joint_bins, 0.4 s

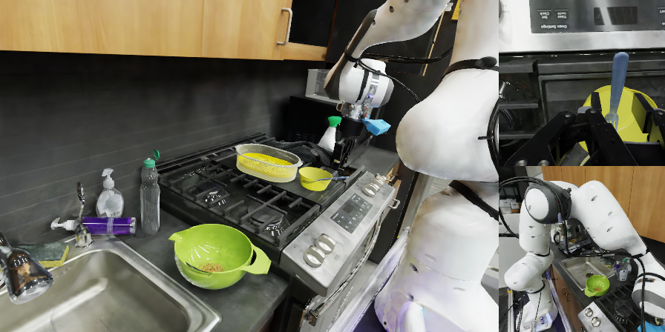R joints -46 18 -6 -125 11 143 -62, 354 -429 163, 6 6 -100, -2 100 6, 38. Camera 17 528 522, 55 -74 -38, -77 -63 11

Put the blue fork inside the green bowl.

131 125 127 121 118 134 126 108
